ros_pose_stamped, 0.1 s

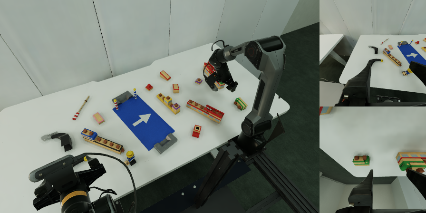R 292 -455 93, -8 -49 -87, 99 -12 -2, 89. L 112 329 288, 86 9 -51, 8 -100 -4, 100. Camera -179 207 804, 55 -30 -78, -48 -88 0
right_pose: {position: {x: 0.2924, y: -0.4550, z: 0.0926}, orientation: {x: 0.721, y: 0.644, z: -0.198, w: 0.162}}
right_gripper: {position: 0.0886}
left_pose: {position: {x: 0.1124, y: 0.3288, z: 0.2881}, orientation: {x: -0.868, y: -0.023, z: -0.494, w: 0.039}}
left_gripper: {position: 0.0998}

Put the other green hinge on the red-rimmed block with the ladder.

right_pose: {position: {x: 0.2294, y: -0.4531, z: 0.0818}, orientation: {x: 0.719, y: 0.645, z: -0.193, w: 0.171}}
right_gripper: {position: 0.0898}
left_pose: {position: {x: 0.1125, y: 0.3288, z: 0.2881}, orientation: {x: -0.868, y: -0.024, z: -0.494, w: 0.039}}
